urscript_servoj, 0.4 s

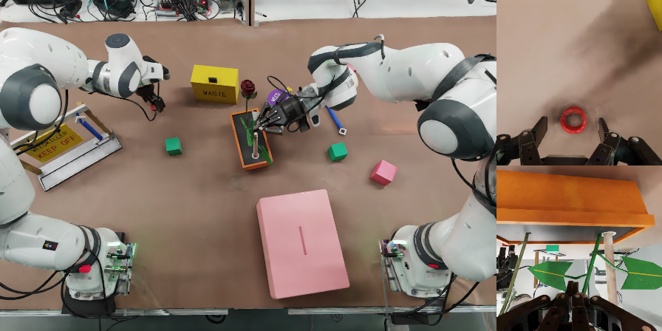R joints 37 31 -4 -116 92 109 34, 376 -1 152, -36 88 -30, -93 -37 0, 0. L joints -14 30 0 -121 0 152 24, 555 400 16, 0 0 -100, -61 -79 0, 72. Camera -77 22 1045, 34 0 -94, -1 -100 0
servoj([0.6398, 0.5389, -0.0716, -2.0309, 1.6054, 1.9032, 0.5983]) # right
rq_move(255) # right
servoj([-0.2449, 0.5206, 0.0046, -2.1164, -0.0041, 2.6490, 0.4187]) # left
rq_move(41) # left

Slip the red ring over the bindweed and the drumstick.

servoj([0.6575, 0.4613, -0.0614, -2.1263, 1.6225, 1.9252, 0.5787]) # right
servoj([-0.2490, 0.5280, 0.0083, -2.1105, 0.0001, 2.6506, 0.4148]) # left
